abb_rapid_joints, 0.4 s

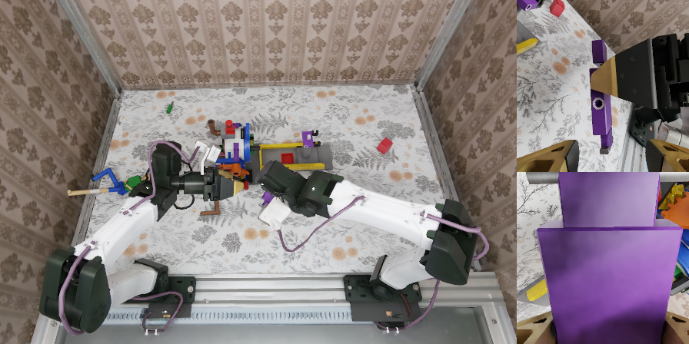R joints 61 82 66 -44 25 -98, 236 -37 171, 59 17 -79, 34 83 44, 52. L joints -17 65 36 -1 61 -18, 225 78 209, 11 -96 -25, -67 -26 69, 40. Camera -158 1 948, 49 3 -87, 0 -100 -3
T_ROB_R: MoveAbsJ [60.6,82.3,66.0,-43.7,25.4,-97.6], vmax, fine, tool0;
T_ROB_R: g_MoveTo 51.8;
T_ROB_L: MoveAbsJ [-17.2,64.7,36.2,-1.2,61.4,-18.4], vmax, fine, tool0;
T_ROB_L: g_MoveTo 40.5;

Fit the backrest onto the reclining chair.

T_ROB_R: MoveAbsJ [60.9,82.3,68.8,-40.5,27.2,-98.4], vmax, fine, tool0;
T_ROB_R: g_MoveTo 11.5;
T_ROB_L: MoveAbsJ [-18.3,67.0,34.5,3.2,62.4,-20.6], vmax, fine, tool0;
T_ROB_L: g_MoveTo 40.9;
